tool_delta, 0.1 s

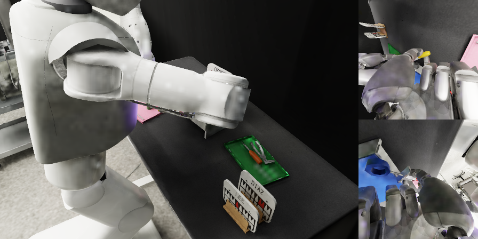R 37 707 893, -11 99 2, -34 -2 -94, 15, tips -47 -81 194, -45 -104 194, -30 -74 98, -9 -79 96, 11 -86 85. L -71 718 930, 4 81 -59, 23 56 79, 9, tips -45 85 192, -46 105 194, -25 80 101, -5 81 94, 14 86 83. Camera 819, 0 63 77, 100 0 0

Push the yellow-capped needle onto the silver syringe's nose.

R498500500500499499485t500501500i500500500r500500500 L495501499500499501498t500500500
